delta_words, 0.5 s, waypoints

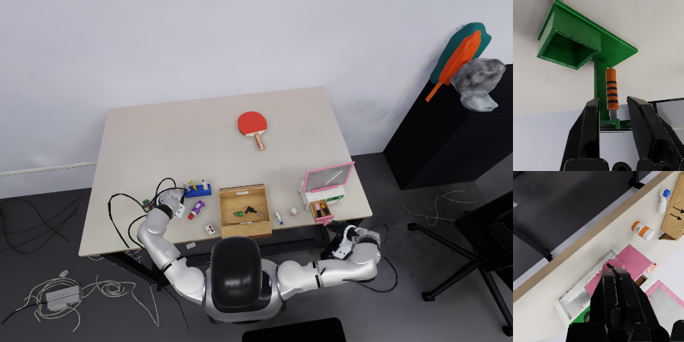R 265 975 370, -49 70 52, -78 -61 9, 0. L -413 977 456, -63 76 16, -26 -1 -97, 23. Camera 1051, -1 84 54, 100 1 0

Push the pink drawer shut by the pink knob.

R left 3 away 14 tipaway 0 L right 0 open 1
